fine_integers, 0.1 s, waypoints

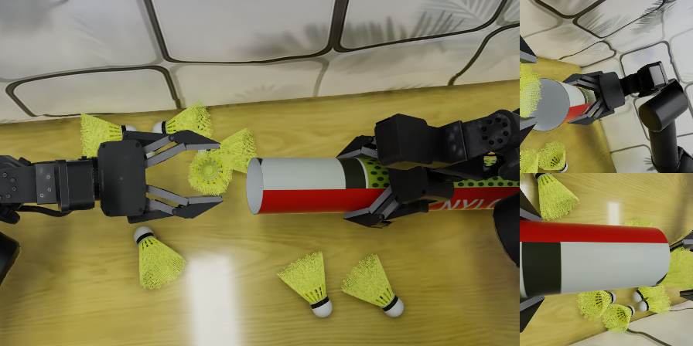R 355 -108 117, 6 68 -73, 100 -3 6, 66. L 371 59 185, 3 -97 -25, -94 6 -35, 52. Camera 152 27 844, 31 -4 -95, -11 -99 0
35511,-10832,11731,-18123,-18025,-7648,6565,37117,5890,18473,11858,-16774,13297,5230

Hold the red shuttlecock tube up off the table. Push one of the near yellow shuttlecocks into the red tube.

37115,-10008,14231,-17229,-17580,-8392,2461,38338,7764,22473,10219,-14659,14004,4896
